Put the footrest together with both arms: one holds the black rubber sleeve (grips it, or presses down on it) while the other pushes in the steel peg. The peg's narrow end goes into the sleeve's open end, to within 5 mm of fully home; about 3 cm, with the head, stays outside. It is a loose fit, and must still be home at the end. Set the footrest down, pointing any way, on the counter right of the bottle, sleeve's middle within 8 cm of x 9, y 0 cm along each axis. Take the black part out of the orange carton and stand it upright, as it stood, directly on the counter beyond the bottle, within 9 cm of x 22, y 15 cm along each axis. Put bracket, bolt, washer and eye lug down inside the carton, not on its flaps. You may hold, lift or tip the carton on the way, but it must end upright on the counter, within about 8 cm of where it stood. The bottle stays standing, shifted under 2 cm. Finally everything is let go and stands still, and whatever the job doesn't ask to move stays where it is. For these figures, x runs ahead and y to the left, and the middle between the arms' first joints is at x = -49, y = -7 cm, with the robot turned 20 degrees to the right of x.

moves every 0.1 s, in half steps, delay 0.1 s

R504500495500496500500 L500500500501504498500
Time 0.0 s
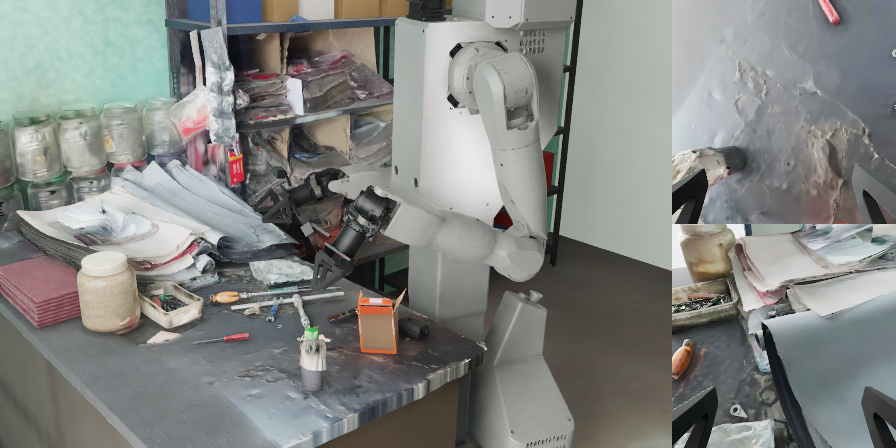C520 R449682764412533467466501594089e601675814 L492683646445581478520539590089e611683701

R509502493502494501500 L501500504501506498500
R522504480504484499500 L502500505500514494500e483502513
R534506470507476498500 L504498506501522492500e478502507
R550508456510466497500 L502494505504528489500
R559510449513462498500 L503494510505536487500
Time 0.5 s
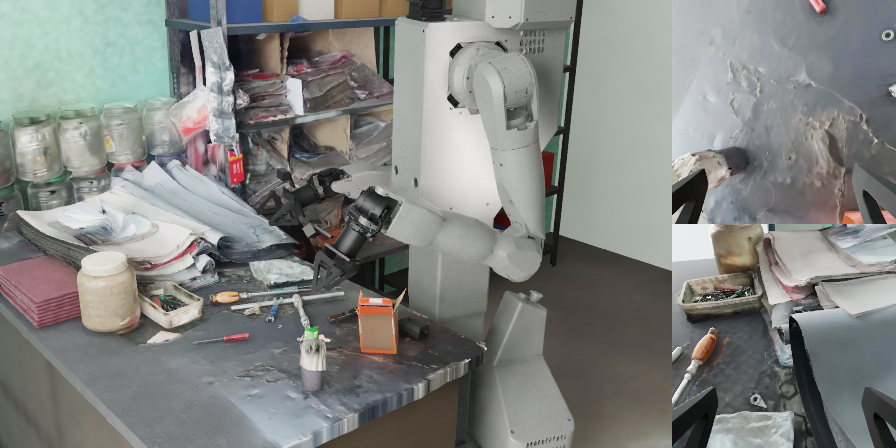C520 R455682757418535454451499587089e600673821 L493683647448584487536536586089e609684698

R569512438516452497494 L508492496500546483500
R546510461511468498494 L505494493498530489500
R549508458511464498500 L504492495500532487500
R534504472507476498500 L503496503501522492500e510490425
R554506449510462497500 L508496503501534485500e513480386
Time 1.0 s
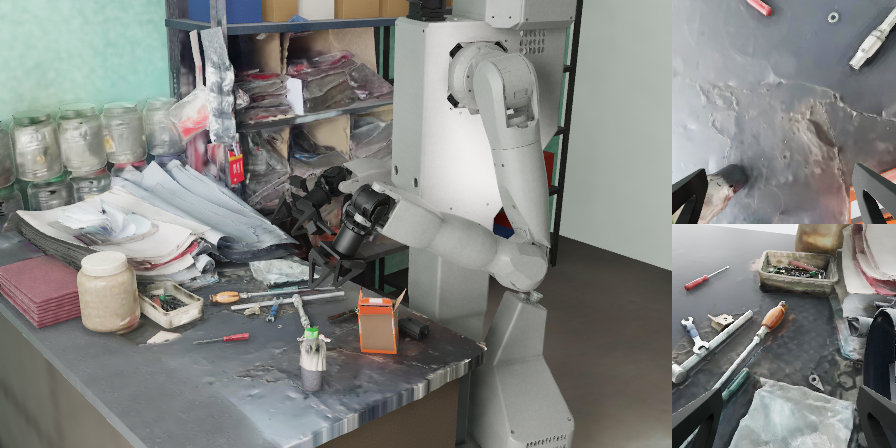C520 R470686743439543433424494565083e594670837 L495682648456590504564528571089e609682680

R532504469510474502500 L506496494497524490500
R556506444511458500500 L510496497501538485500e504470389
R533502467508472501500 L502496501501526492500e509472405
R552504449511460498493 L509496503502540484500e504458378
R563508438515450499493 L515494493499550478500
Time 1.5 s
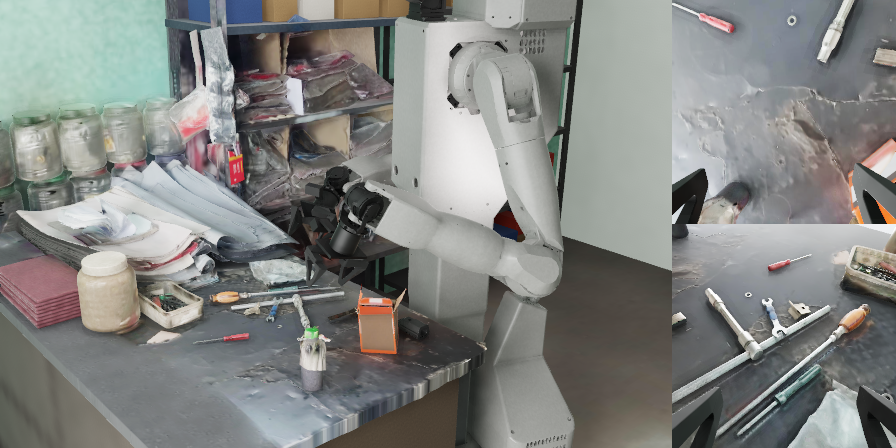C520 R482688734460550423409491541080e582668848 L497682648466593514581522554089e611677658

R580508418515440499493 L513490494498558476500e486426344
R555502435516450504500 L511490493497558480500e485408335
R541506445514456503500 L515492495494566481500e486396338
R549506441513456500500 L522494493493578478500e477384339
R546506442513458500500 L523492489490588481490e471382349
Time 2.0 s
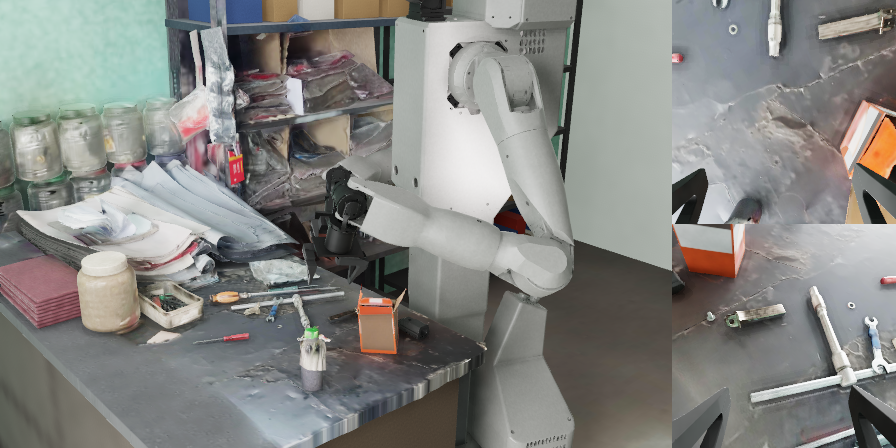C520 R503691715500560420401492494073e560669851 L499681650486596524598510517089e609664633

R544504442513458500500 L524490485486594484490e467382363
R545504440511456500493e401514451 L526492482482598491485e472388382
R546506436511454500493e400514441 L526494482479598499491e480398401
R553508430513454500494e402516424 L523494483479592505484e489408419
R560510422513452500500e406518407 L520494486480584508490e495422437
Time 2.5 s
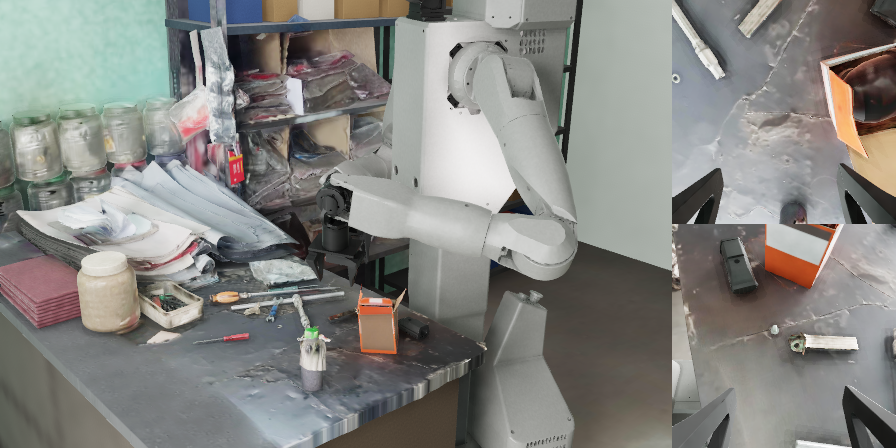C520 R517693704528567431409496460065e541672840 L504681649504599516587505451066e605646613

R566518411511454500500e422522393 L514492490484566509486
R571528404508458501500e436524383 L508494495487556508492
R560532409504472501500e465522396 L509498503489548507489e498454470
R545528423500486500500 L512502507492542505494e498446465
R523522449 L506492494492530505493
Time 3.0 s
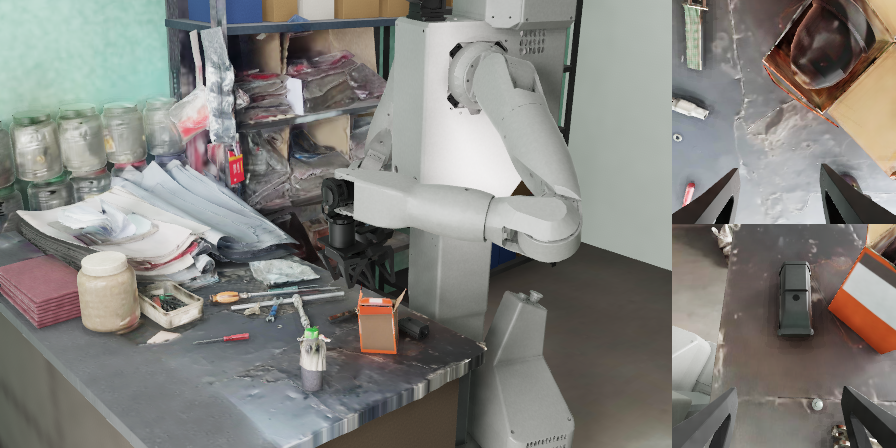C520 R533699685546570445423500436064e529677822 L508682651503600506552503415046e605634604

R520530467 L497488484490522505500
R515520476 L500498500495518502500e494466481
R512512479 L504502508497514501500e493462478
R506508483 L501496498497510503500
R504506489 L492486487494506504500
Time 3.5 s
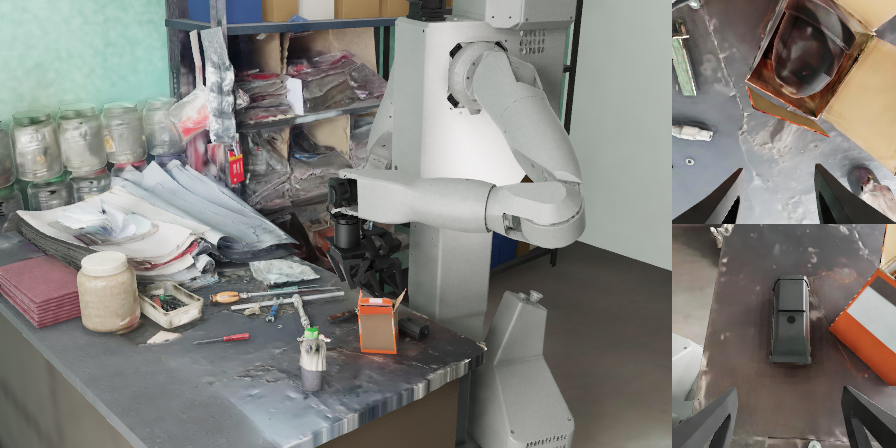C520 R536705680546571446424501435064e531678816 L509681649501600501539500408043e605627600

R500504494 L496494499
R499502496 L502502507e496488494
L502504507e496488494
hold
L494494498
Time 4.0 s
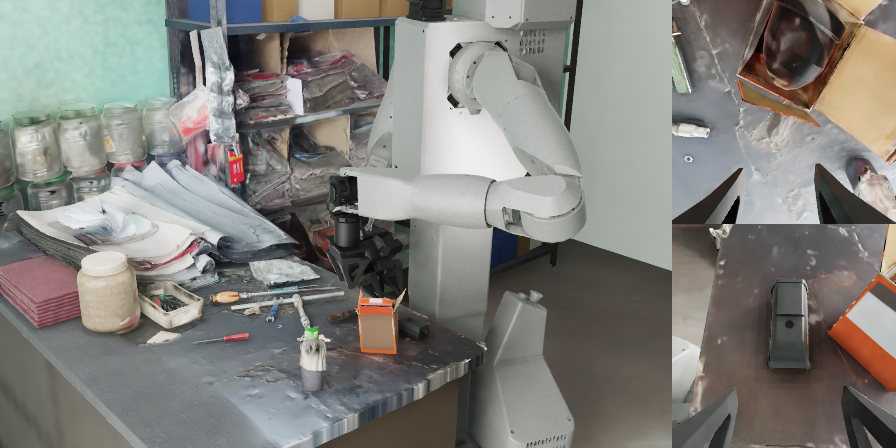C520 R537705680546571446424500436064e531679815 L508681649501600500537500407043e604624599

hold
hold
hold
R503506497
R507512492500498500500
R518528481
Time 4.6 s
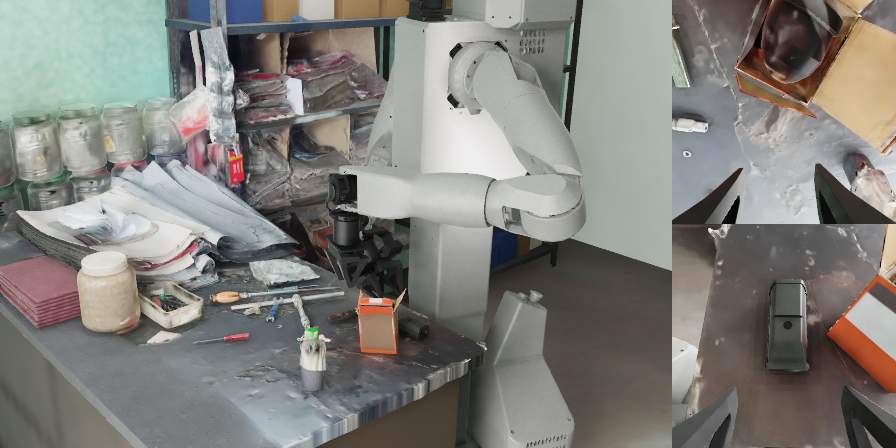C520 R537706679546571446424500435064e532679814 L508681648501600500538500407043e604623598

R525540471500496500500
R527542467
R526538469
R517526476
R512520483
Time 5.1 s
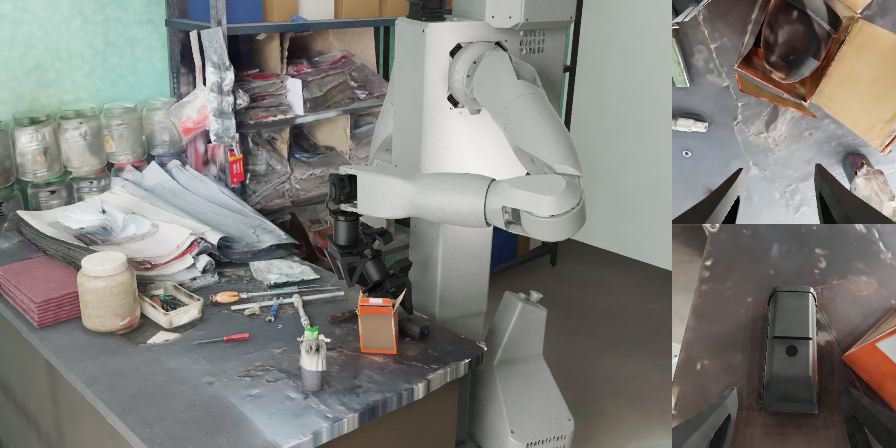C520 R543715672547571447425500434064e535681809 L508680648501600500538500408043e604623598

R508512490
R505510493
R503504497502500501460
R501502498502500501460
R500500500500500500460
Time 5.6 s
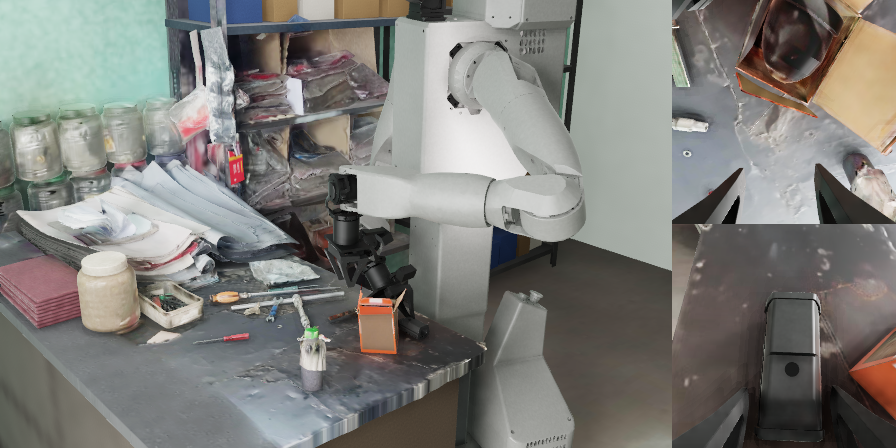C520 R544717671547571447425500434035e536681807 L508680648501600500538500408043e604624598

R497500501500500500466
R497500501500500500466
R497500501500500500467
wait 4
R497494503
R496486505
R490470511
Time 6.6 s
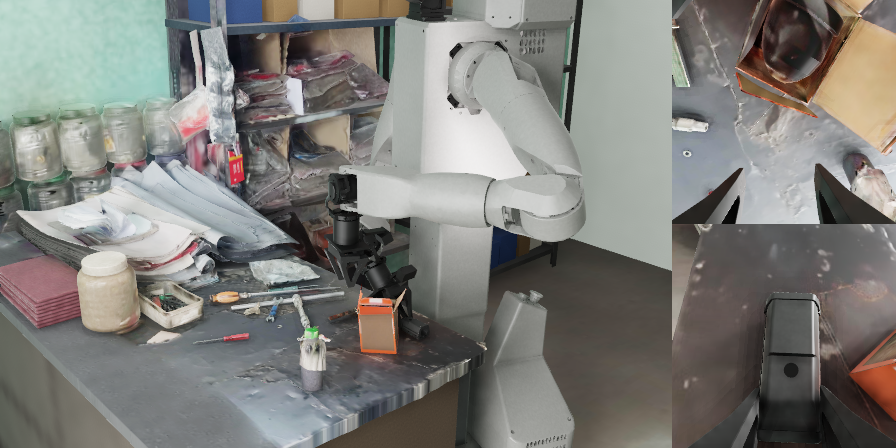C520 R544717671547571447425500434035e536681807 L508680648501600500538500408043e604623598

R483456517 Le498476489
R466446530500498500490 Le496472488
R450440537499496502490 L498494495
R420444552501494504490 L494490487
R401452562501490504490 L498496493
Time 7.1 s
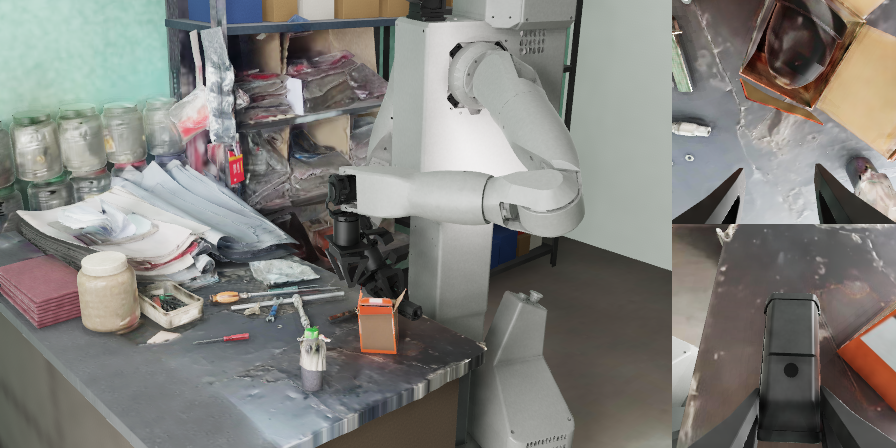C520 R537705678549571449427501432035e528678812 L508680649501600500538500407043e603620597

R383456564501486504490
R373456563502482505490 Le499480491
R369452546502478505490 Le497478490
R365454532502476507490 L498494493
R366456518502476507490 L493490491
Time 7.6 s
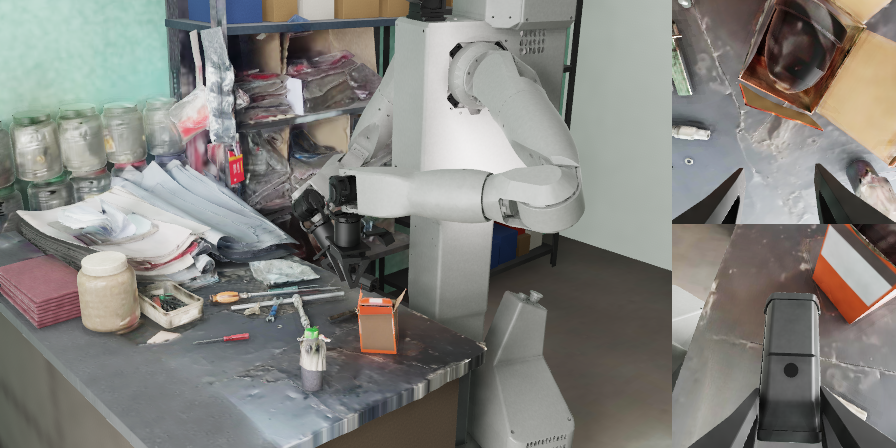C520 R508695692556573459440501420035e509669817 L509681649501600500538499407043e602619596

R371456515502474507490 L497498497
R375458504502474505490
R379456495502474505490e399426457
R385458476500474506490e398418442 L502502505e498486495
R386458469500470506490e401412428 L503504510e496488494
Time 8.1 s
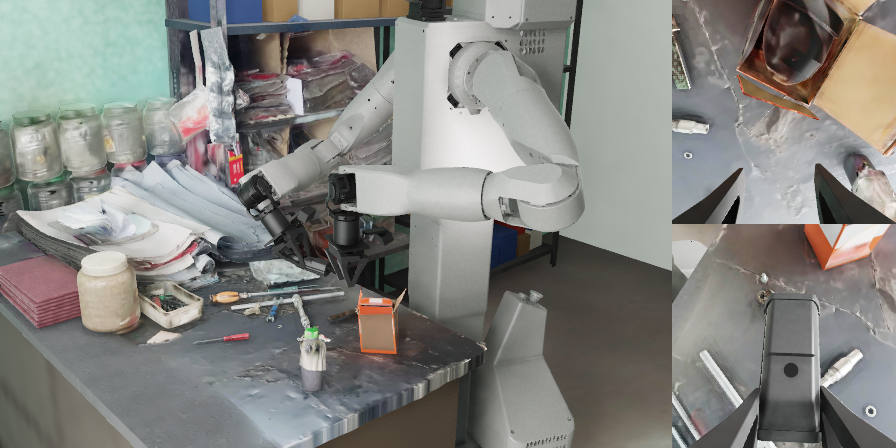C520 R483688694561575473459501409035e490656807 L508681649501600500538500407043e601618596

R373460450502468507490e406408396 L505506523
R368458431502466507490e413404371 L503508533
R378456414502466507490e425400350 L515520559
R389460401502466507490e439398333 L521530578
R406464402502468507490e449396339 L529540597
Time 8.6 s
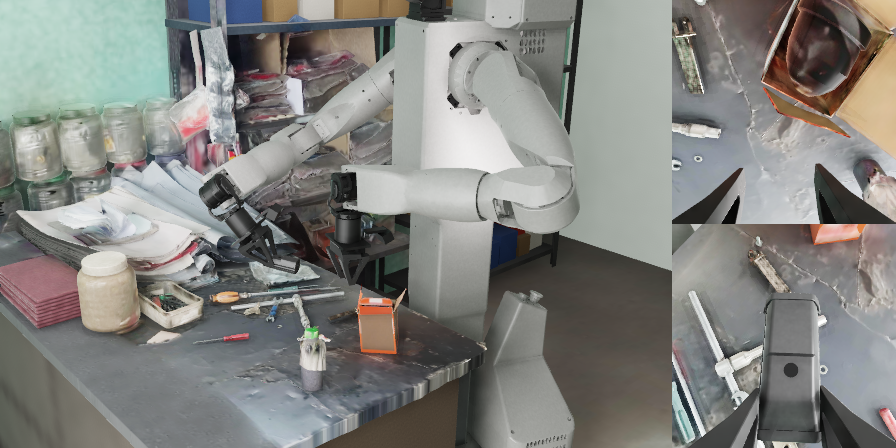C520 R462685685563577488478502402035e476641789 L510684658499600499539499408043e598622598

R419466407500472506490e459392349 L527542608
R436470424501478504490e470402377 L528540610
R447472441501484504490e479414399 L527540608e465554532
R461474456501490504490e487434429 L523544585e471542528
R475478470501496504490 L514546562
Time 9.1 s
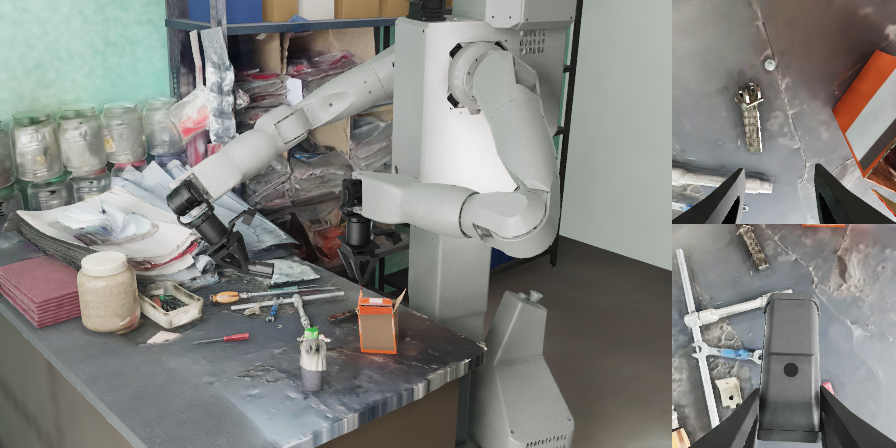C520 R449682671562578498494502400035e470625767 L518695682502600500538499407043e593634604

R489486483 L499540533
R493498495 L503544520
Re488472498 L509542510
Re483464500 L507532505e498498499
R494494500 L501520503e493492495
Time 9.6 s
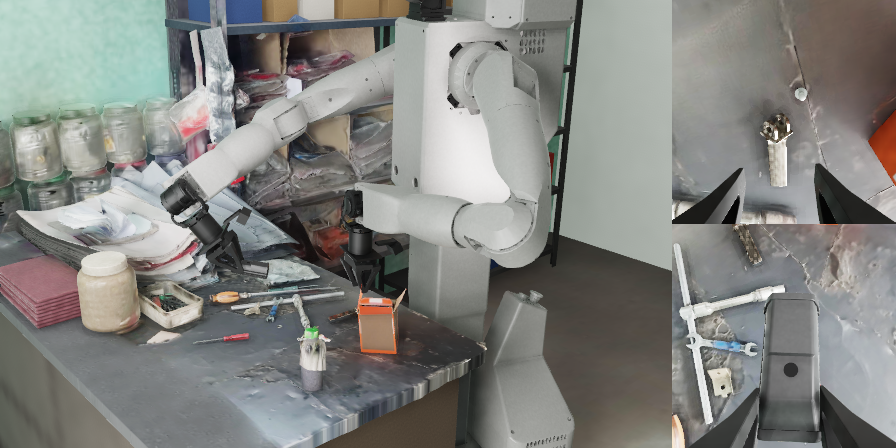C520 R450683670563578501496504400035e469620762 L518703687501600500538500407043e590639608

R488478491 L499512497
R494484494 L491502495
R499496497e494486498 L495502496
Re494486498
hold
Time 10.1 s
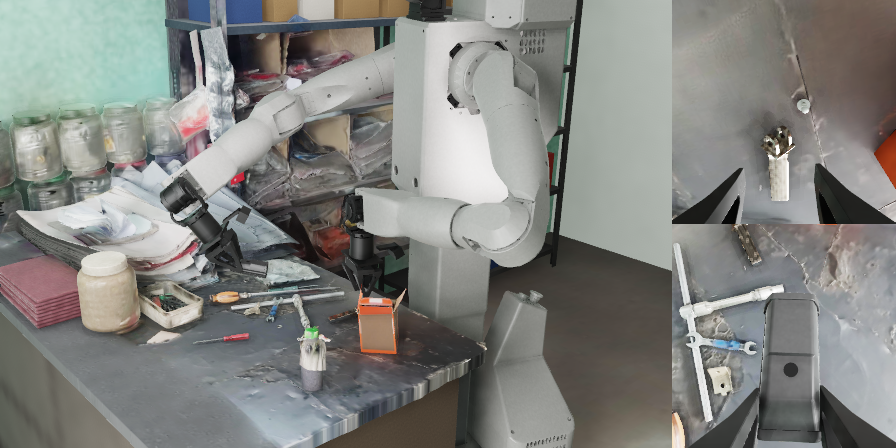C520 R449682669562578500495504400035e467616762 L518705687501600500538499407043e590639607

R495490496
R497492497
R498496499
hold
hold
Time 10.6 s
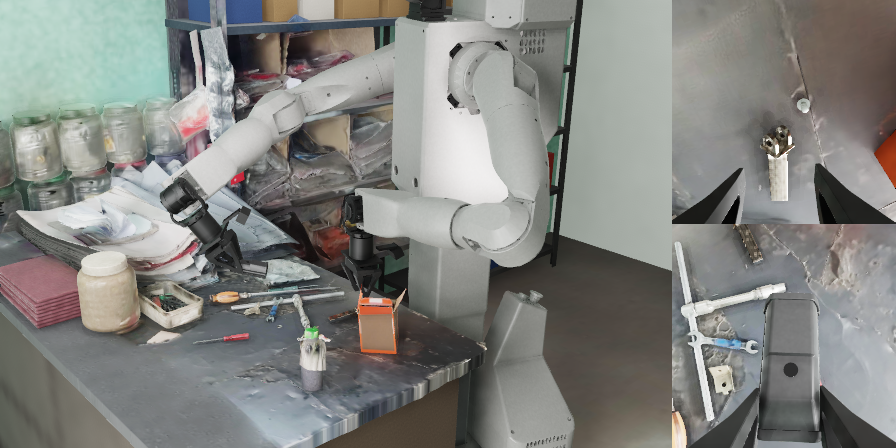C520 R448681669562579499495503400035e467616762 L518705687501600500538499407043e590639607

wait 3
L500508500
L500514500
L501534503500498500500
L502548507
L507554509
L511552510
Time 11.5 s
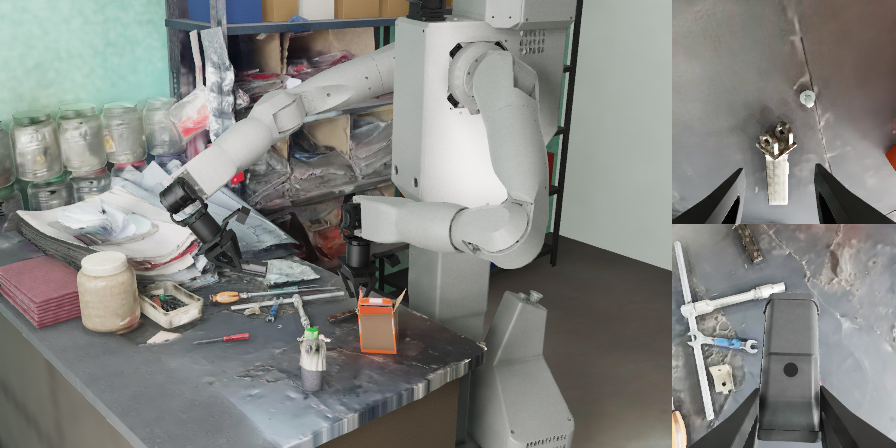C520 R448680669561579499495503400035e467616762 L516712686499600499539500408043e590640609

L506538506
L505530504
L507520505
L509516505
L508508507501500498460
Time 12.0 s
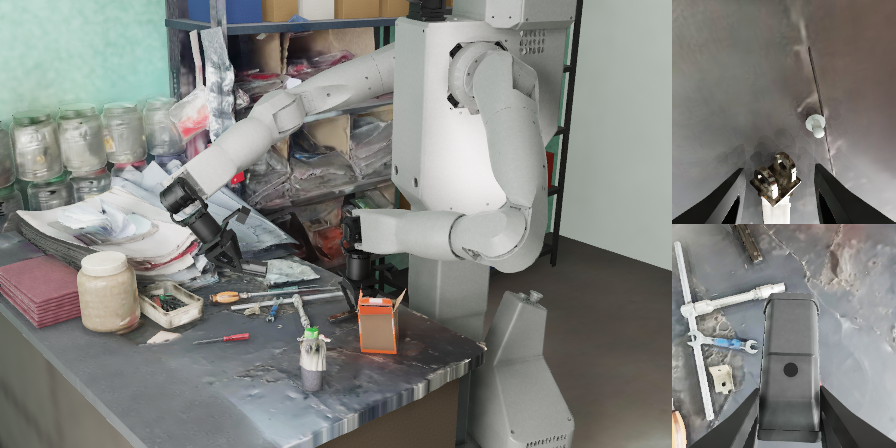C520 R448680669561579499495503400035e467616762 L516718686499600499540500408043e590643610

L506504506501500498460
L506504506501500498470
L507504505501500498470
L507504505501500498470
L507504505
L507504505
L507504505
L505504504
L505502504
L505502504
L505502504
L503502503
L503502503
L503502503
L505502504
L503502503
L503502503
L503502503
R503500499 L503494503
R503502499 L503486503
R507504498 L504464501
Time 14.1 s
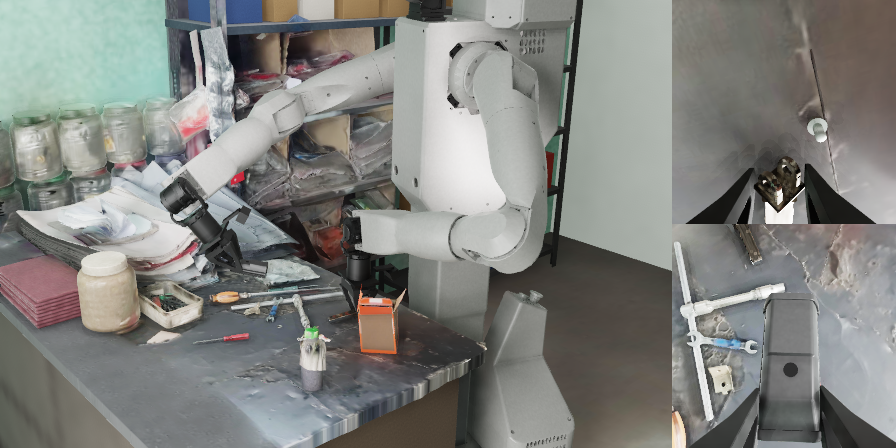C520 R448680669562579499495503400034e467615762 L516718687500600500540500408030e590642610

R511506500 L499442497499502502490
R515510501e494492506 L482424479498510510490
R516512504e494492506 L461414456496518516490
R511508504 L442422426495532526490
R506500500 L430432411495540532490
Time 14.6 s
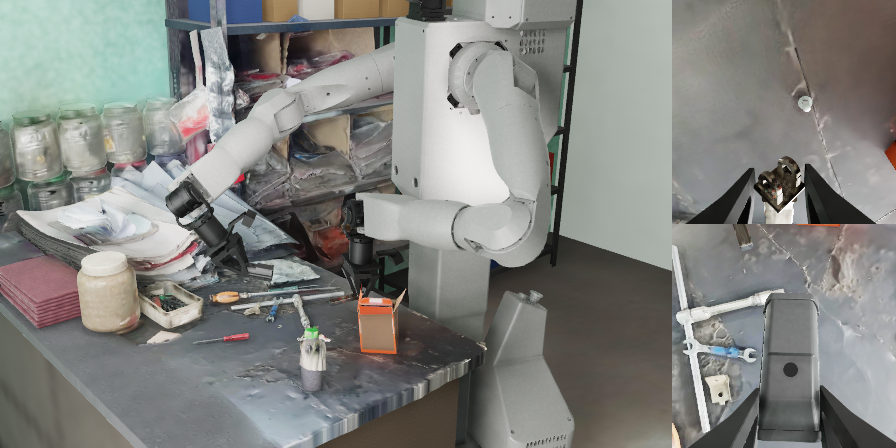C520 R452682669562579499495503400034e466615763 L514704685494600502526504404030e592636605

R506504500 L436446405492540529490
R506506500 L441450409491536526490
R506506500 L449458430494526521490
R506506502 L456464446495518515490
R503506503 L464474466497510509490
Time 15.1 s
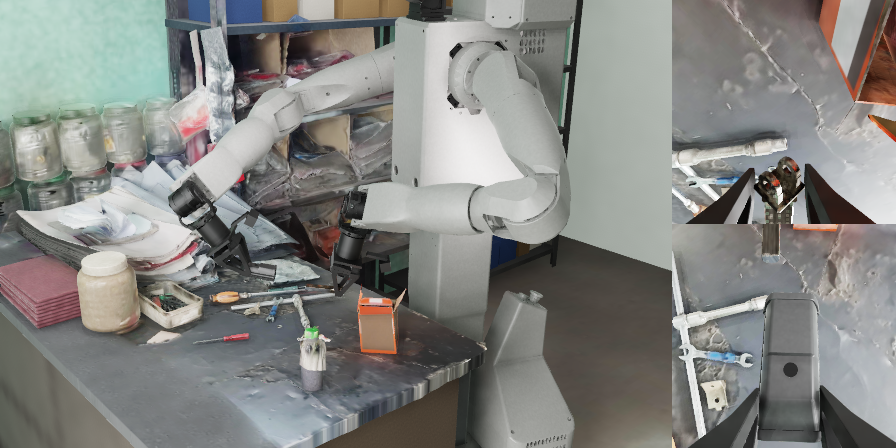C520 R453682668562578498495502400034e466615764 L502695668476597504497503400030e597624598

R503506503 L464478481497506508490
R501506504 L470480489
R501504503 L475482493e477482492
R499504502 L481484495e481482493
R499504502 L483482494
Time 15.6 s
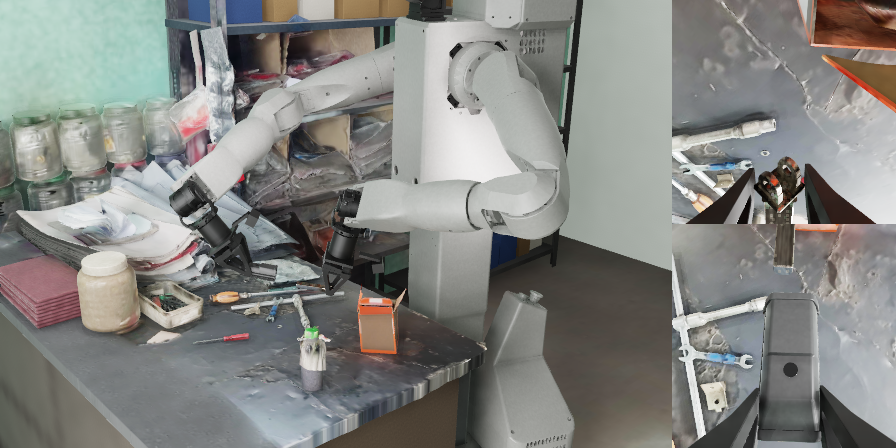C520 R454682668562579498495502400034e466615764 L498694666475597504494502400030e596621597

R501504503 L483482489
R501504503 L488488491
R499504502 L489490494
R499504504 L491490495
R499504502 L491488495
R499504502 L491488495
R499504504 L489488494
R499504504 L490490492
R499506502 L490490492
R499504502 L493492495
R499504502 L495492496
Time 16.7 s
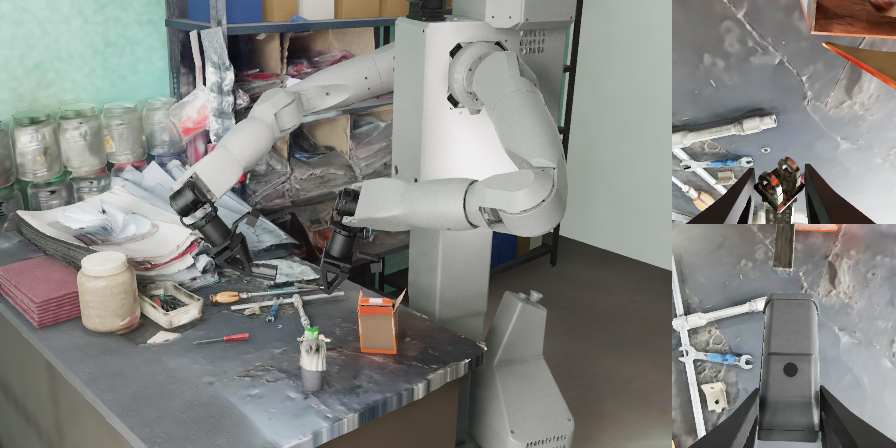C520 R454682668562579498495502400034e466615764 L497693666473596504494502400030e594620597

R499504504 L493492495
R501504503 L494492498
R501504503 L494494498
R499504504 L495494496
R499504502 L495494496
R499504502 L497494497
R499504502 L496494499
R499506502 L496494499
R499506502 L494494498
R499504502 L494494498
R499502504 L496496499
R499502504 L499496497
hold
hold
hold
L498496499
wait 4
R502502501
R502502501
R506504500
R511504500
R517508500
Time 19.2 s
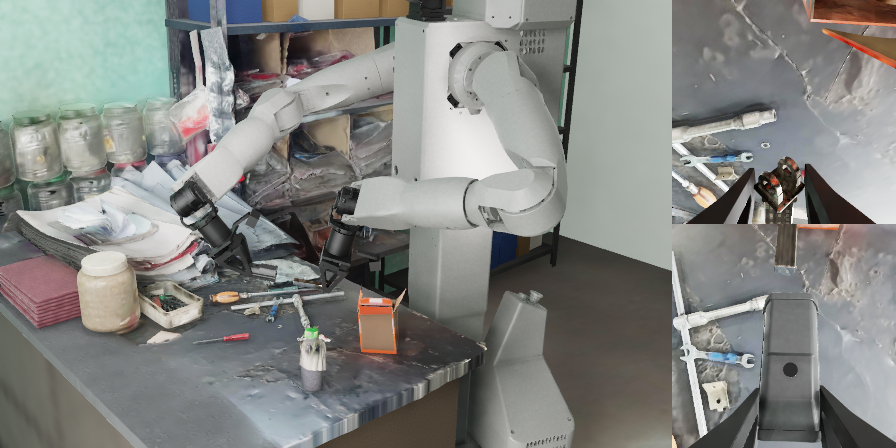C520 R454683668561579499495502400034e466615765 L496692666473596504494502400030e594620597

R521512501
R520514503
R520512503
R516510504
R514508503
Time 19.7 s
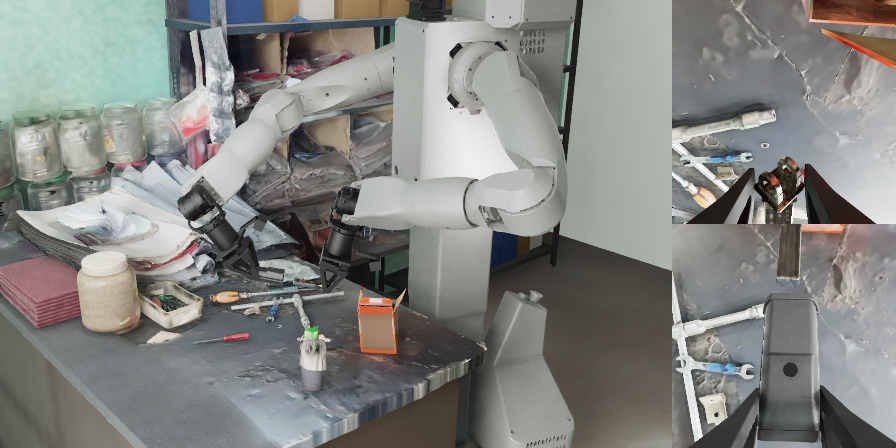C520 R458685669561579499495502400034e466616767 L496692666473596503494502400030e594620597

R515508501
R513508500
R513506500
R510506502
R508504501
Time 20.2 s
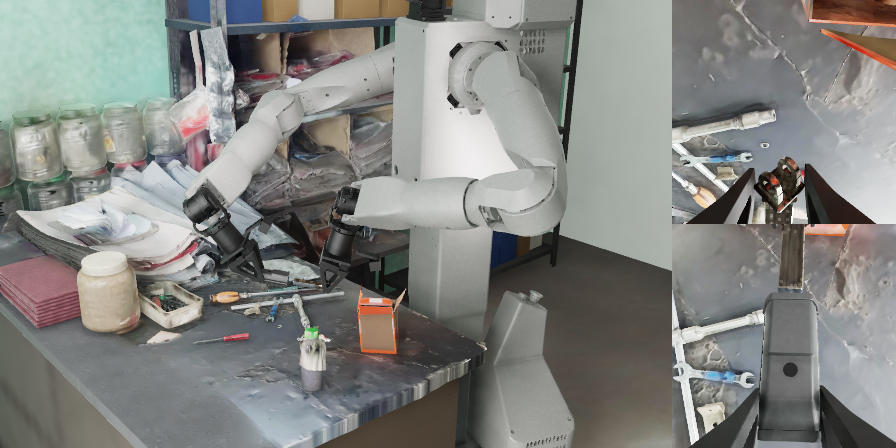C520 R461686669561579499495502400034e466617768 L496692666473596503494502400030e594620597

R506504500
R506504500e506512502
R504502499e506512502
R506504500
R504502501
